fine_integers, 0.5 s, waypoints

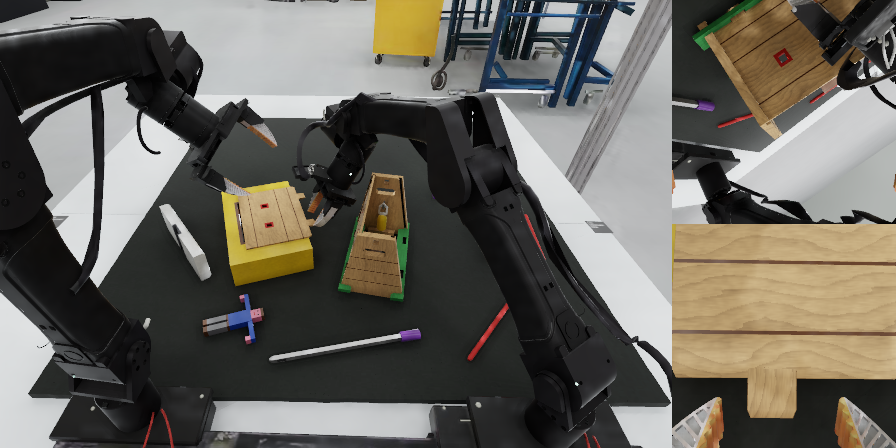R 390 60 79, -16 49 -86, 94 33 2, 43. L 294 142 255, 12 -70 -71, 79 -37 50, 90. Camera -208 -4 563, 76 3 -65, 4 -100 0
38953,5950,7922,-15401,-21880,-4478,4340,29442,14220,25469,21030,11024,-2995,8979

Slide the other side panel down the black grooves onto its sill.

38490,6440,6419,-15690,-21794,-4278,4442,29437,14206,25481,21022,11023,-3015,9027
